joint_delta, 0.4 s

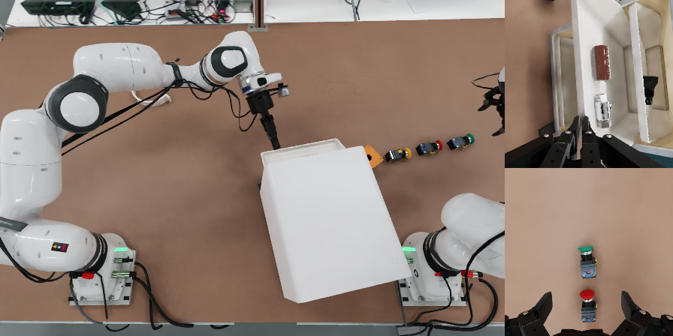R joints -44 -10 17 -146 5 136 48, 391 -726 172, -1 -1 -100, -98 -20 1, 90. L joints -9 59 -49 -80 -16 101 32, 321 -46 171, -81 -34 -48, -49 -7 87, 8. Camera -78 8 1035, 35 2 -94, 0 -100 -2

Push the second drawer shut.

R495496505499510498489501 L477531488468460498480499
